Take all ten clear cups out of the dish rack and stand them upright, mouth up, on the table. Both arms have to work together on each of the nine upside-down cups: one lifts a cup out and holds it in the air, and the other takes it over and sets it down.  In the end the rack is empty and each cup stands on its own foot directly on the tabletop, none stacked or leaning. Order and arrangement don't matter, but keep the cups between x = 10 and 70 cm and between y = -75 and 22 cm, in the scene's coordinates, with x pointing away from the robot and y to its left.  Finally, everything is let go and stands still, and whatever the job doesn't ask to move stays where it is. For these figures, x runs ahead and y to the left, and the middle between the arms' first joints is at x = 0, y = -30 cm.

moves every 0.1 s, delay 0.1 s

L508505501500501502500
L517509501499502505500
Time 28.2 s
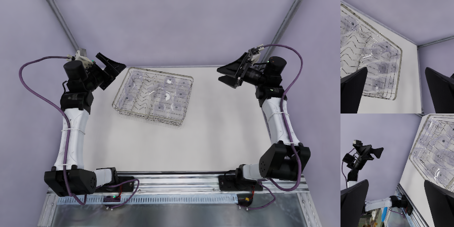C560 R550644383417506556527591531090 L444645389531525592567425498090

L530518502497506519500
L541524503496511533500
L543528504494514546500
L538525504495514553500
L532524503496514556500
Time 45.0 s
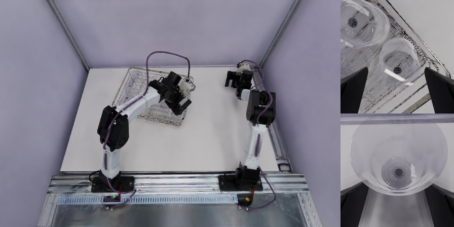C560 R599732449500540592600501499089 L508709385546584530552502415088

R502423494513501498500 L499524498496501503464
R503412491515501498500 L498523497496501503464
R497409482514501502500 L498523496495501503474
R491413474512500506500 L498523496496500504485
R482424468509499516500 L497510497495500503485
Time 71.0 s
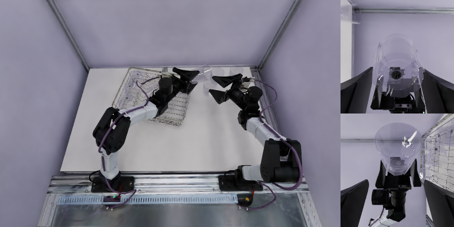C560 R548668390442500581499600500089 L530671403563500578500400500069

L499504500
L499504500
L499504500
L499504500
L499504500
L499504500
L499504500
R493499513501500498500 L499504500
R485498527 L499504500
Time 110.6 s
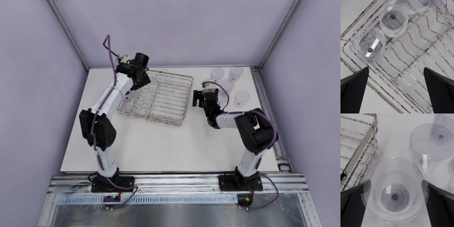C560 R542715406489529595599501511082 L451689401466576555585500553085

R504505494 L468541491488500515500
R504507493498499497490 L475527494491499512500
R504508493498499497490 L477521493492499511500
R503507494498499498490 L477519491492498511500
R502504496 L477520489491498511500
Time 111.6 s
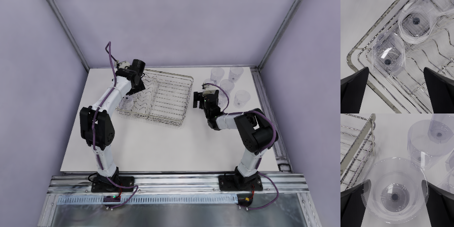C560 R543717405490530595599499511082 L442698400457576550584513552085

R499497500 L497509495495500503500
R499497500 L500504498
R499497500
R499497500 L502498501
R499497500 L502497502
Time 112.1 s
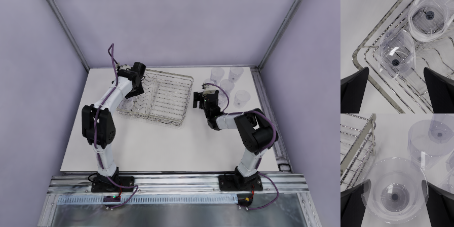C560 R543717405490530595599499511082 L440702398453576545583521551085

R500498500 L502498502
L502498502
L502498502
L502498501
L502497502
L502498502
R500505500 L498506502499500499500
R500509500 L495514502497500499500
R500512500 L492522503495500498500
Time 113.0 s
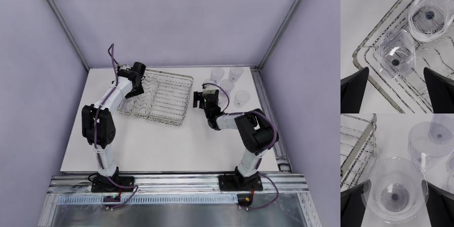C560 R543716405489529595599499511082 L440702398453576544583521551085

R500514500 L490530503493500498500
R499515501 L492533503493500498500
R499517501 L495532501493501498500
R499517501499500499514 L499524501495501498500
R500515501499500499508 L500518501496501497500
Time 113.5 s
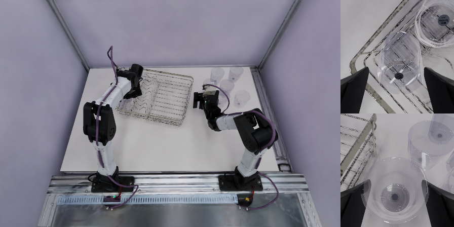C560 R543717405489528595599500511082 L436709399452579539582525551085

R500513501499500499508 L500513501498501497467
R501514500 L500511501498501498467
R501513496496500498500 L501510500499501498476
R502510492495500498500 L500509500498500498486
R503499486495500498500 L504497499498500498486
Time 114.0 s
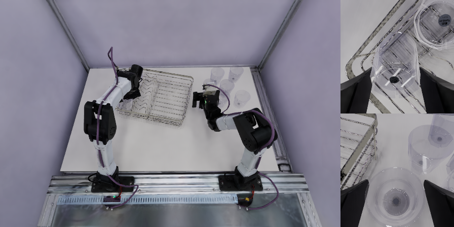C560 R542716405489525596599501511089 L436711399453580538583524550068

R504489481496500498500 L509485498498500498486
R504471474497500499500 L512464499
R503459471 L514444500
R505462471494499509500 L521424500503500493490
R509472473489498517500 L526414496504501490490
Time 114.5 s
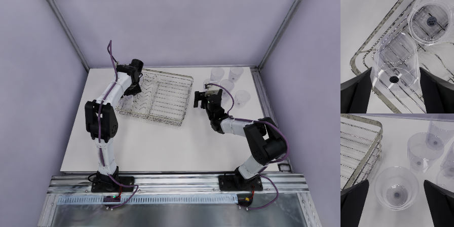C560 R543704399487523596599502513089 L439701401456581538584522549068

R509488477483496527500 L543427491507503477490
R507498481480493533500 L561446486508505466490
R503499484479492538500 L574475481507508457490
R497495484480490541500 L583480485511509451490
R494487484482489543500 L588475491518509446490
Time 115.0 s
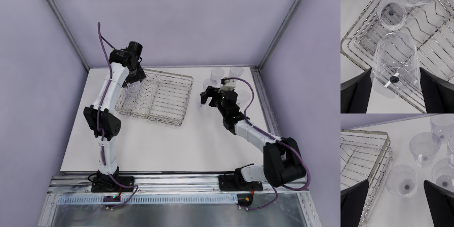C560 R548693393476526593593534514089 L454682401481586547588494547068

R493480485484489545500 L593463502526507442490
R493476486485489545500 L597458511530507440490
R493474486486489545500 L599456516531507439490
R493473487486488546500 L596453517531508440490
R495470487487489546500 L592449517530508441490
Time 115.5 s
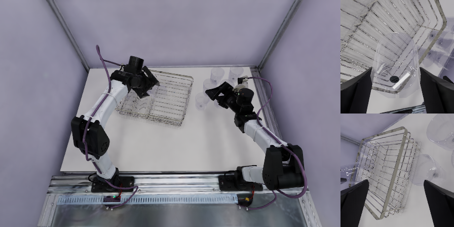C560 R551687389456523587563577511089 L479686397529575559571442539068

R496469488488489546500 L587441515531508443490
R496472488487489545500 L583433512531507444490
R495470493487489540500 L585429510531507447490
R494467498488490536500 L588434508528507450490
R491473505491492525500 L580446507523507460490
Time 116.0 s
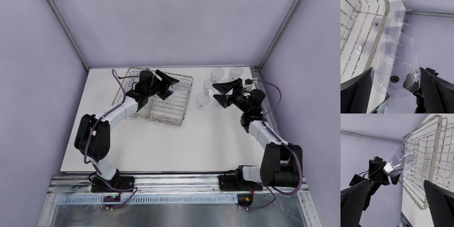C560 R551675386441506580518598506089 L507684401561535571532407519068

R489479512494495516500 L565455504517505469490
R489486516496497508500 L541453504514502478490
R490490517498499505500 L528444507514500482490
R492494513498499503500 L516440507514500485490
R497497511498500502500 L510447504513500487490
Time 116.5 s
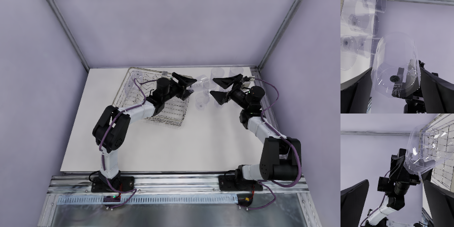C560 R548669388436500577501600501089 L528684402570516569511401511068

R500498510 L507458501510501490490
R500497509 L506465499508501491490
R500498508 L506467499508501492490
R500498508 L506467499508501492490
R500499507 L506468499508501492490
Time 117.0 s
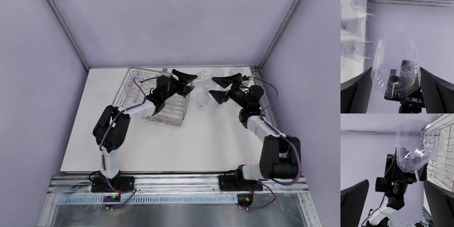C560 R548669389435500576501600501089 L528679403570510571508401507068

R500501505 L505474498507501493490
R500502502 L503483498504501496490
R500503501 L501493499
R500502500
hold
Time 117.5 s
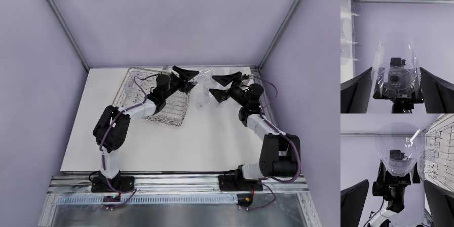C560 R548668391436500577500600500089 L530672403571501570501400501068

hold
hold
hold
hold
R493500512501501498500
R486501524502503497500
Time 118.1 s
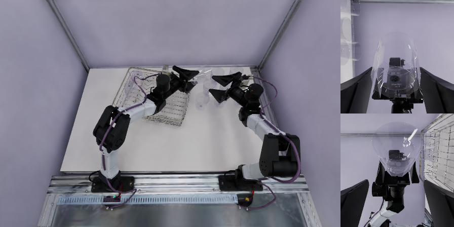C560 R548669391436501577500600499089 L530672403571501570501400501068

R479502536502503497500
R478505540502503496500
R482504535502503497500
R486500529503503497500
R491499518503503498500
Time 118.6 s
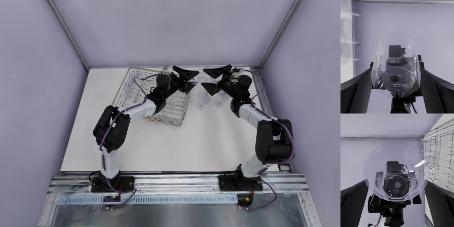C560 R539670404436502577501600498089 L530672403571502570501400501068

R495498513503502498500
R498500508502502498472
R500499505503501498472
R501498503503501498478
R501497502504501498481
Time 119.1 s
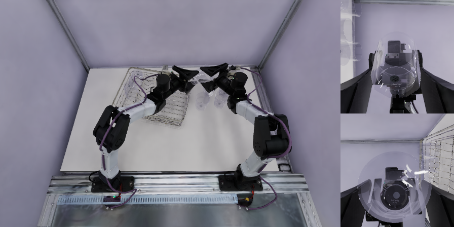C560 R537670407437503578501600497080 L530672403570502571501400502068

R501496502504501498481
R501497502504501498481
R501497502504501498490 L500500499501501500518
R501497502504501498490 L500500498501501500518
R509497504503501498490 L492500495501501500516
R515495505 L483501491
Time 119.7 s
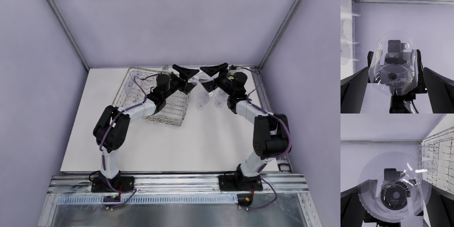C560 R537671408438503579504600499080 L530672403571502571501400501084

R519500488504500493490 L460505490499499503500
R522508470505501486490 L439509490498497507500
R515516452507502473490 L420513502494491519500
R507517439509502463490 L414519512491487531500
R502516440512503455490 L418532515485485542500
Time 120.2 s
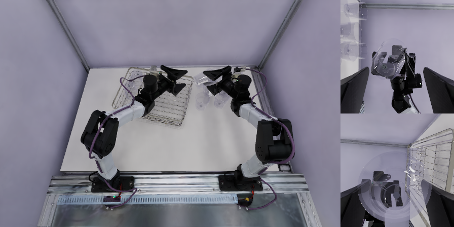C560 R542674403442508581520598504080 L512670402567506574506400502085

R501524444512505451490 L422545516479484550500
R502541448509507448490 L421553517475482555500
R507554452507509447490 L415559515473479558500
R512561459506511446490 L409566513471477560500
R515561464508512446490 L405576513468476561500
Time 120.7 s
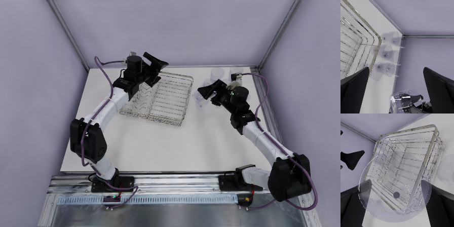C560 R538677382453520586569569522080 L486667411538540583548414519085

R518564474510513446490 L402582510466476562500
R520566483511514446490 L398577507466475562500
R523569498511513456490 L395573504470478557500
R522568511511512466490 L395568503473480551500
R520556516509510481490 L412566497479486538500
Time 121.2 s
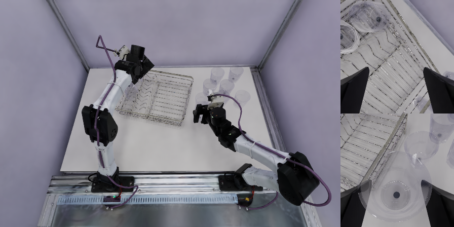C560 R537702372475534591597512522080 L459684422483567572576462553085

R515539515509507492490 L433560495484490527500
R508514512510505501490 L459548492489495518500
R504502510510503506490 L477542493492498512500
R504498505507502506490 L485530495494499509500
R506499501504502505490 L487522496495498508500
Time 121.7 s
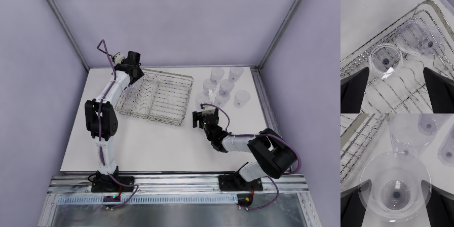C560 R540718377485532594598496517080 L442699422462569561577487562085

R507501498502502504490 L487518495495498507500
R507503497500502503490 L487518494494497507500
R508506496 L487519492494497507500
R509507495 L487519492493497507500
R507506496 L488519492493498507500
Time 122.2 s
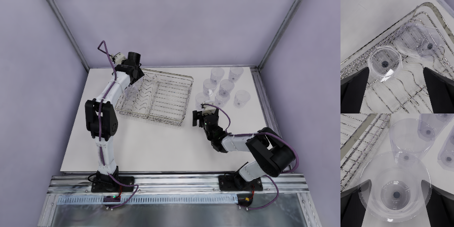C560 R540717378485528595599498517080 L442699423461568562577487562085

R504503497 L491517493494498505500
L493514493495499503500
R499497500 L496508495497499502500
R499497500 L498502497
R499497500
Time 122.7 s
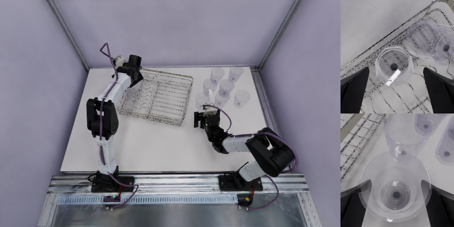C560 R541719377486530594599498515080 L439704421456569558576494564085

R499498500
R499498500
hold
L501498501
L501498501
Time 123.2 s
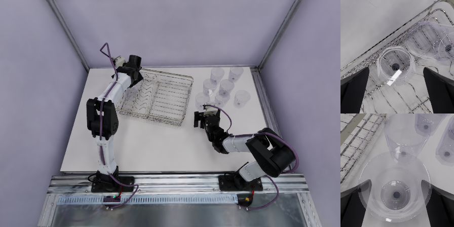C560 R541719377486529595599499515080 L439704421456569558576495564085

L501498501
L501498501
L501498501
L501498501
R500505500 L500506502499501499500
R500509500 L499514502497501500500
R500512500 L498522503496501500500
R499516500 L498528503494500500500
R500517500 L499527503495500500500
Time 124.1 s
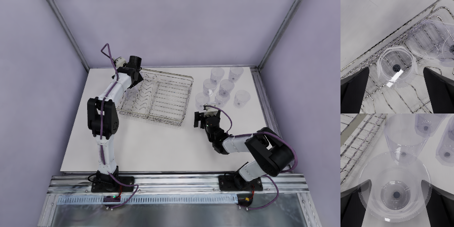C560 R541719377486528595599500515080 L438707421455570556576497565085

R499514500 L500523503496501500500
R499510500500499499514 L501513503
R499507501500499499510 L501507503
R499506500499499499509 L502505503500501499468
R500508499 L502505503500500499468
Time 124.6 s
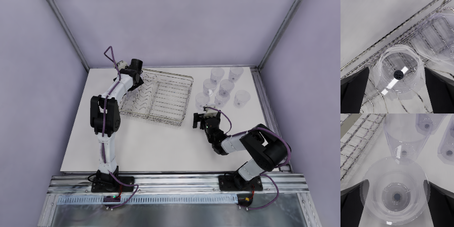C560 R541721377485526595599501515088 L438714421454572552576502564081

R502507495496500497500 L501505503500500499476
R502503492496500497500 L501505503500500499484
R503493486496500497500 L502494501500500499484
R503482481497500497500 L503483499500500499484
R506471474497500497500 L505462496
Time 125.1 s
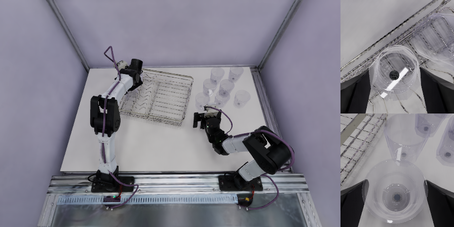C560 R541717377485525596599502515089 L438714421454572552576502564070

R508469469495500496500 L508442493
R511472474490500505500 L511419490503500498490
R513475482487500513500 L511408484502500498490
R510482492484498523500 L528412476504502491490
R506487497482496530500 L544424470505504485490
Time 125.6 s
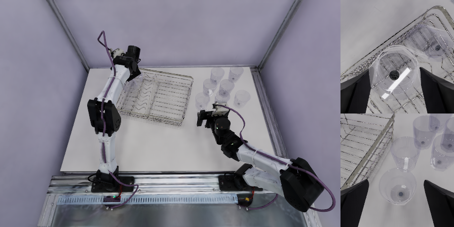C560 R544698370482519596598513516089 L439689421456571555577497564070

R500492498482493535500 L562456465507507474490
R494489498483491538500 L575475468510510466490
R491483500485490541500 L584487473516511457490
R489476502487490543500 L591472484527511450490
R489471504488490545500 L598459496536510444490
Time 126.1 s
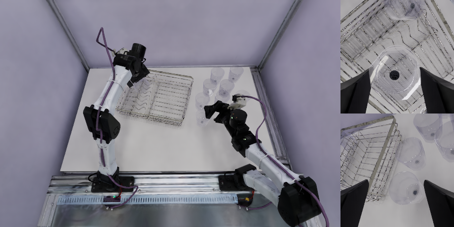C560 R550692372473523593583554511089 L458683408479578559578477558070

R488470504489490545500 L603451503539510441490
R488468507490490546500 L604449507539511440490
R489465509492490546500 L602448507538511441490
R490460512493491546500 L597445504537511442490
R492456514494492546500 L593439500537511443490
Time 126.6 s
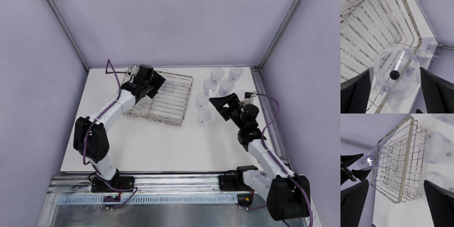C560 R551684375459516590544590504089 L488688403523559578555426539070

R490453520496493540500 L592431498536510446490
R490450525497494534500 L593430497534510449490
R488457526499495523500 L583441497527508459490
R489467525501496514500 L566452495520506469490
R489480519501497507500 L541453497515502478490
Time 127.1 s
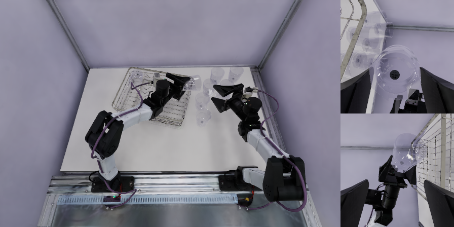C560 R550673383452503587505600499089 L521685402550521584519403513070

R489490516500498504500 L527444501514500481490
R490493510 L515440504513499483490
R492493507 L509445502512500485490
R495493505 L506456500510501488490
R496493506 L507462498508502490490
